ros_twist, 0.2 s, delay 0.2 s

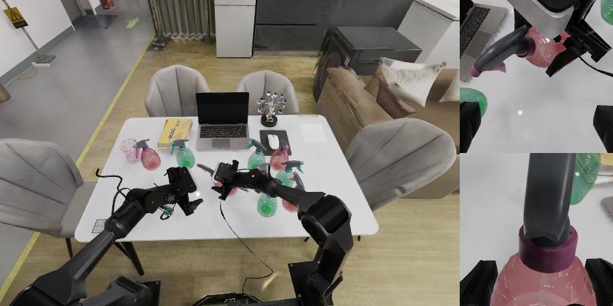R 376 21 139, 48 61 -63, 87 -38 30, 65. L 286 110 227, 58 -45 -68, -81 -40 -43, 89. Camera -115 0 864, 66 -3 -75, -5 -100 0

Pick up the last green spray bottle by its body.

right_twist: {linear: {x: 0.093, y: -0.030, z: -0.002}, angular: {x: 0.16, y: -0.12, z: -0.65}}
right_gripper: {position: 0.045}
left_twist: {linear: {x: 0.103, y: 0.019, z: -0.062}, angular: {x: -0.25, y: -0.16, z: 0.40}}
left_gripper: {position: 0.090}
